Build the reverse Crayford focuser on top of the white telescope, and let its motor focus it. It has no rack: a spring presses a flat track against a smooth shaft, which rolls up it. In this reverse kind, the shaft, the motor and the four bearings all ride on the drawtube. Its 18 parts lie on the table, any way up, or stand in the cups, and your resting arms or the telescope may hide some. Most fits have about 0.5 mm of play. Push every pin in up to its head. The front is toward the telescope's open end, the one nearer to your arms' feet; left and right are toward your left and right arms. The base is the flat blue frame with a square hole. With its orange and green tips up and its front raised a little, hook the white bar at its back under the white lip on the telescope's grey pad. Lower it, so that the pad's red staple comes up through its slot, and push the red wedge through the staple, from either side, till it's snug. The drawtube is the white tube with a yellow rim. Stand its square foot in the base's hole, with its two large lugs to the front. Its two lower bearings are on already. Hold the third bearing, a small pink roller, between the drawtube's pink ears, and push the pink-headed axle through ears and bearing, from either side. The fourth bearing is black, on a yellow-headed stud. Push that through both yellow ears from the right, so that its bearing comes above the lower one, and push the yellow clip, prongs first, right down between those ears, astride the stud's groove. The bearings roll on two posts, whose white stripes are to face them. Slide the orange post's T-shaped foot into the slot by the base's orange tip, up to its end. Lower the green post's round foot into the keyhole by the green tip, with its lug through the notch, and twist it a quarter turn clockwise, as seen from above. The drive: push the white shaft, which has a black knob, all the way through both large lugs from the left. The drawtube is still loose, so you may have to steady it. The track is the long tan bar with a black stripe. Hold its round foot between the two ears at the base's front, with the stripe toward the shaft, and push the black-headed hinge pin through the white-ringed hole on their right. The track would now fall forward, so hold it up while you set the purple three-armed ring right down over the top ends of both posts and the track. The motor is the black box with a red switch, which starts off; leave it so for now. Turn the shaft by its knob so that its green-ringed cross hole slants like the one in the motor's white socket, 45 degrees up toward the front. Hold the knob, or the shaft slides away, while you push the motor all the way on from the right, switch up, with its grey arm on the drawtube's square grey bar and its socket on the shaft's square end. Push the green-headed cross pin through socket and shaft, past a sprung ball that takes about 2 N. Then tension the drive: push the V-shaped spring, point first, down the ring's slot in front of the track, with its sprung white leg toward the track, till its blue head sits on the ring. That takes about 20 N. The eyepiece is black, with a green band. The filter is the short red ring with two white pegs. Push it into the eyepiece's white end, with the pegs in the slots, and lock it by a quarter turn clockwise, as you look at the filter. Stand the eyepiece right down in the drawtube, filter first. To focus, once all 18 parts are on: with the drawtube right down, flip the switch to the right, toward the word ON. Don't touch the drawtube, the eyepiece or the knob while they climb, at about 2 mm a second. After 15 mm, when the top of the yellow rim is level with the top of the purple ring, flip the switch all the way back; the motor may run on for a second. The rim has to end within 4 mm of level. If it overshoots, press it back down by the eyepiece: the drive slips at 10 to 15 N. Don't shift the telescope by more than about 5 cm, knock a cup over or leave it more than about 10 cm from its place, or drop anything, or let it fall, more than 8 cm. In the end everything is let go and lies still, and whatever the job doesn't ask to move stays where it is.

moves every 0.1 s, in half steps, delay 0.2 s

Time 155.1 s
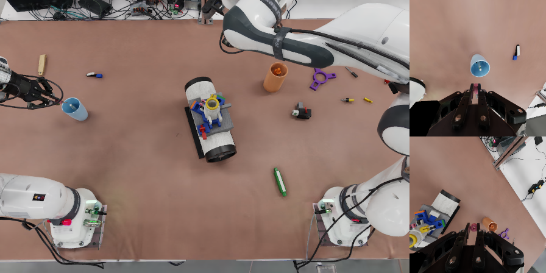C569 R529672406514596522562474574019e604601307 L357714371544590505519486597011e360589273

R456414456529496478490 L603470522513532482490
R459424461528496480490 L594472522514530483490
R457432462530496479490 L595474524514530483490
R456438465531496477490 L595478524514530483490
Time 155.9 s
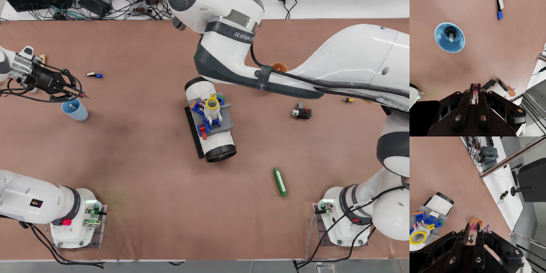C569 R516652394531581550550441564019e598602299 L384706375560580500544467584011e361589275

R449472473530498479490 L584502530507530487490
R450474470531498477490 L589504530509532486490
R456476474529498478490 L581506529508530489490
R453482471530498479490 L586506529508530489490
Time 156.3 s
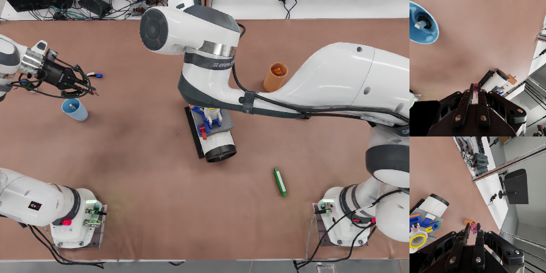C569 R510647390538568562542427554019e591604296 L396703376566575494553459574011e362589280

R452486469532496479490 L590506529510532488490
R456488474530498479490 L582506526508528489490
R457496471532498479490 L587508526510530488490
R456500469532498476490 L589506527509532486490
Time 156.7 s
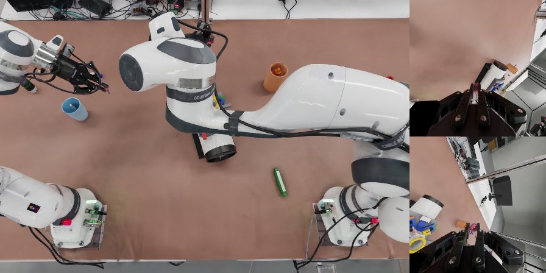C569 R502645383544551574531414541019e584609293 L410701379571570486562449560011e366589287

R461502473530498479490 L584508525509530486490
R458514468532498479490 L588510528509530486490
R457522466533498478490 L592510528509532486490
R462522471530498479490 L586512524508528489490
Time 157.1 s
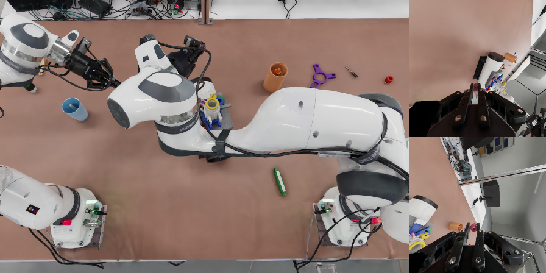C569 R497647379547536581521407530019e578614290 L420699380573565480565442549011e370590293

R462540468528498480490 L588512525508528489490
R465552469528498480490 L593512525509530486490
R469554471526500481490 L589512523509530486490
R477564474524500485490 L589514523509528486490
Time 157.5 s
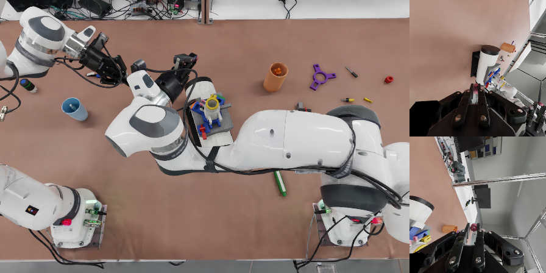C569 R491653373548519586511402516019e572620286 L433697382574561471567435535011e375592301

R481572478520500487490 L589516523508528489490
R487576480517500489490 L591516522508528489490
R491552487513500491490 L569516519504520491490
R495550491511500494490 L576516518506522490490
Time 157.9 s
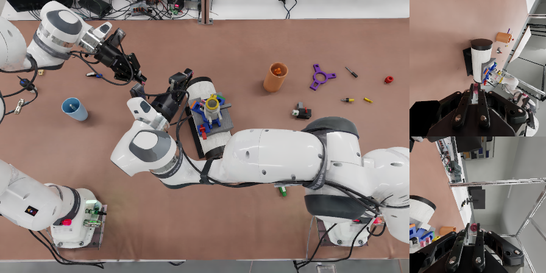C569 R488666368548506588503400505019e566628283 L446696383573557462566428519011e381596308

R500552491507500496490 L585516518507526487490
R501552493505500497490 L589514518509528486490
R505552493 L600516517509528486490
R508554494 L606518516509530486490
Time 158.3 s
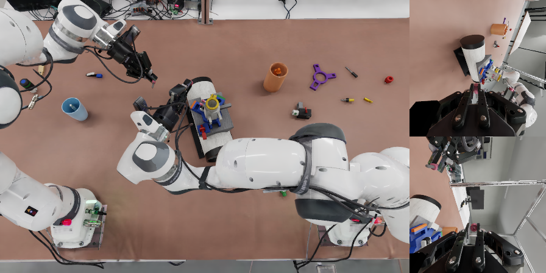C569 R487675367547502588501400502019e563633283 L455695384572554456564423509011e385599313

R511552494e491520509 L606518516509530486490
R512550496e493518508 L608520515509528486490
R514548497 L610520514507528487490
R514546501 L610522511507528487490
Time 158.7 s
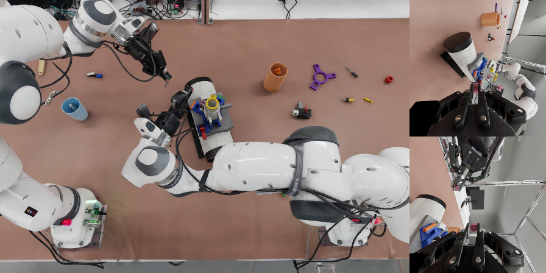C569 R487683366547500588501400500019e561637282 L468694384568552448558419495011e391604319

R513532502 L583522510504520491490
R513534502 L583524507504518491490
R513536502 L587524501504516491490
R515542503 L598522497504518491490
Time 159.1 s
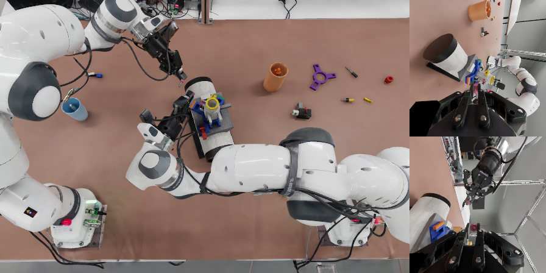C569 R488689365547499588500400499019e560639283 L483695384564550441551416483011e397611326

R515536503 L583520499502514492490
R515540503 L577524491500510496490
R513540502 L566528487501506497490
R513540502 L562526485
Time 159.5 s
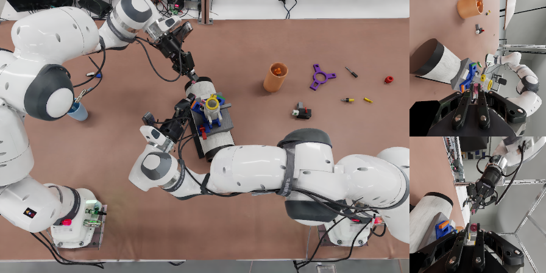C569 R489694365547499588500400498019e560641283 L494695383561549438546414477011e402615328

R513538502 L558526485
R511532503 L550524491
R509524504 L542526493
R509518504 L535526493
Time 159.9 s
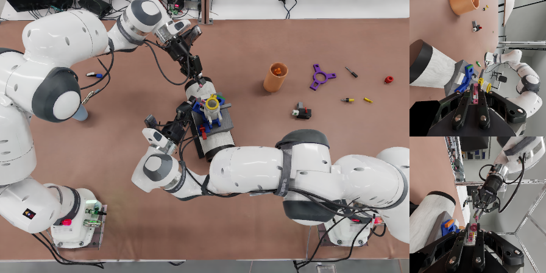C569 R490697365547498588500400498019e559642283 L499696379559549436544414476011e404617329

R507514505 L532528492
R506512503 L530528488498496501490
R506512503 L531530486
R506512503 L530530484
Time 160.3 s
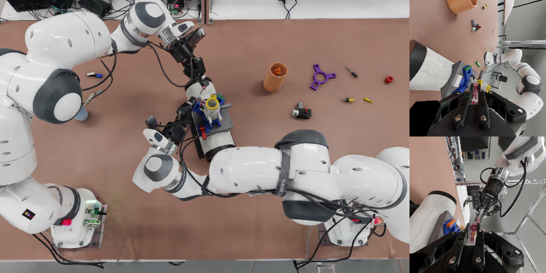C569 R490698365547498588500400497019e559643283 L501696378559549436544414475011e405617328

R508510502 L526530486498494501490
R508506502 L522528490498494501490
R507502501 L518526495498494501490
R505500497 L517524498500494500490
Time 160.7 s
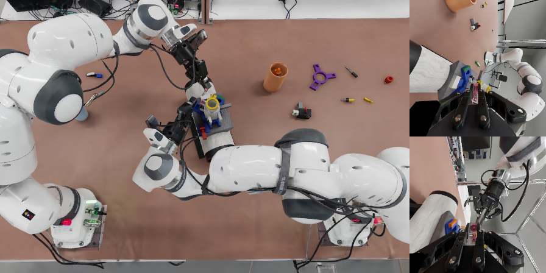C569 R491700365547499588500400499019e559643284 L503697376559548435544414475011e406617328

R503498496 L517522498
R503496496 L517522498
R502496499 L514520497
R502496499 L510514497
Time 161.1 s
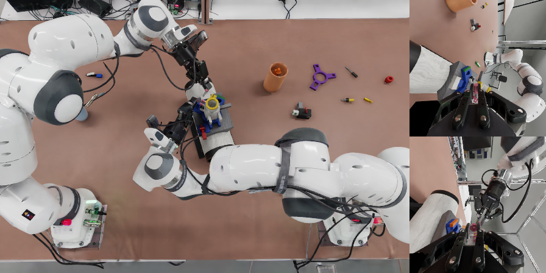C569 R491700365548500588500400500019e559643284 L504698376560548436544413476011e406617328

L504508500
hold
hold
hold
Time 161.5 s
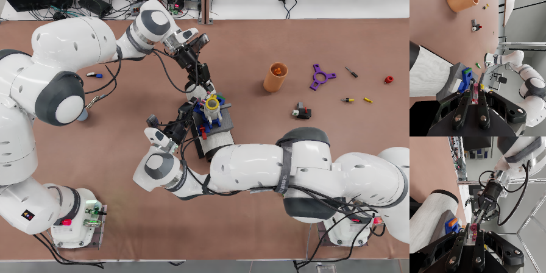C569 R491700365548501588500400501019e559642284 L505701375560548437544414477011e407618328

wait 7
R500500500502516499490
R502500499502532499490
R500500500502544499490
R489506508503540496490
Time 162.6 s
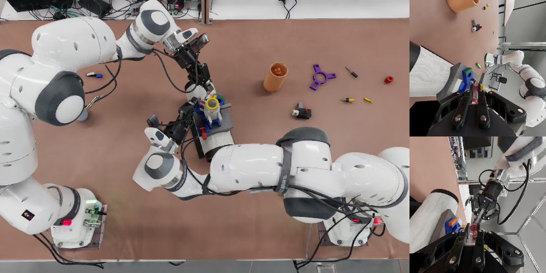C569 R493699365552501586501400500019e558646284 L505701375561548437544414476011e407618328

R490518503501540497490
R497526499500526500490
R503528494498516501490e500680513
R506522490498510501490
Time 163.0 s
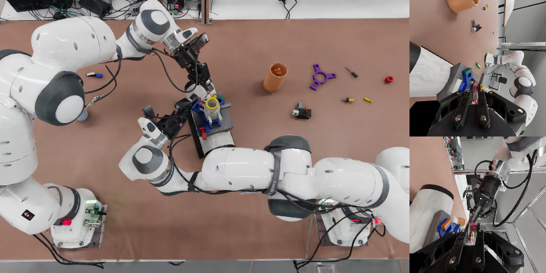C569 R492697366564499577499400499019e555661285 L505700375561548437544414476011e406618328

R508510494498506501490
R510498502498506501490
R509492504
R508492507
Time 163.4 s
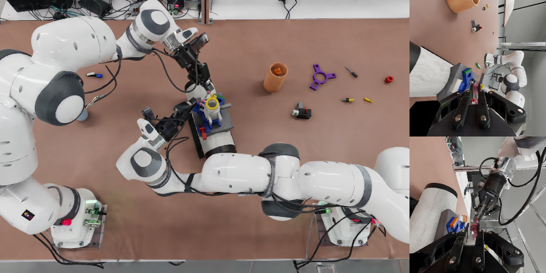C569 R491701365567501574501400500019e555678286 L505700375561548437544414476011e406618328

R507496505
R504498503
hold
R496496497
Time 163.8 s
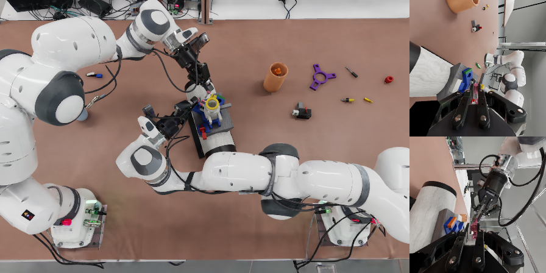C569 R493700366568500573500400500019e555680287 L505700375561548437544414476011e406618328

R496494497
R496494497
R498496496
R498498496
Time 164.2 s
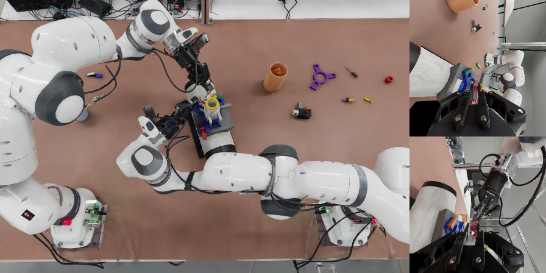C569 R493700366568500573500400500019e555682287 L505700375561548437544413476011e406618328

hold
hold
hold
hold
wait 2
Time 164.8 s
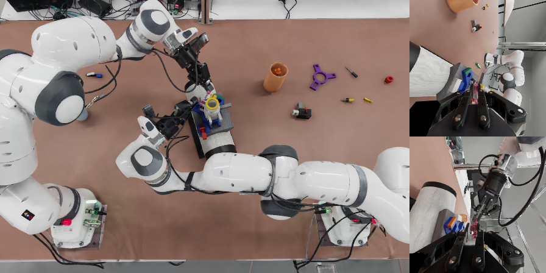C569 R492700365568500573501400500019e555682287 L505700375561548437544413476011e406618328

hold
hold
hold
hold
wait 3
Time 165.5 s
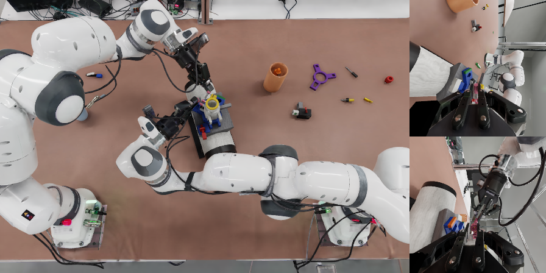C569 R492700365568500573500400500019e555682287 L505700375561548437544413476011e406618328

hold
hold
hold
hold
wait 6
